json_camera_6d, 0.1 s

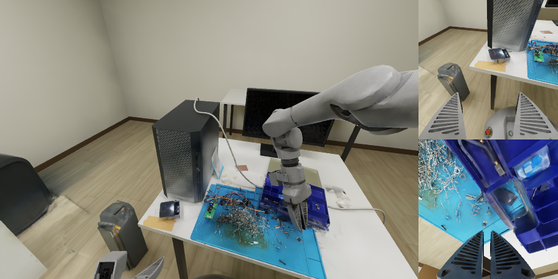R 336 319 616, 22 97 9, 85 -24 46, 15. L -207 370 511, -2 19 98, 100 0 2, 119. Base. Camera 641, 0 -87 -50
{"right": {"position": [0.336, 0.319, 0.616], "rotation": [-0.471, 0.020, 0.882, 0.855, -0.237, 0.462], "gripper": 0.015}, "left": {"position": [-0.207, 0.370, 0.511], "rotation": [-0.002, -0.983, 0.186, 1.000, 0.002, 0.020], "gripper": 0.119}, "base": [0.000, 0.000, 0.000]}

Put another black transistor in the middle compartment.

{"right": {"position": [0.336, 0.324, 0.615], "rotation": [-0.435, 0.017, 0.900, 0.875, -0.227, 0.427], "gripper": 0.014}, "left": {"position": [-0.208, 0.370, 0.511], "rotation": [-0.003, -0.982, 0.186, 1.000, 0.001, 0.020], "gripper": 0.119}, "base": [0.000, 0.000, 0.000]}
